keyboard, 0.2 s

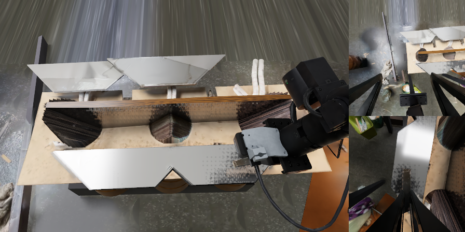R 181 491 176, -38 93 -1, -20 -7 98, 14. L -349 245 210, 1 89 45, 100 0 -1, 98. Camera 547, 1 87 49, 100 -1 0

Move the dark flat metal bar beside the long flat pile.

R> d21 r7 s4 e8 x14
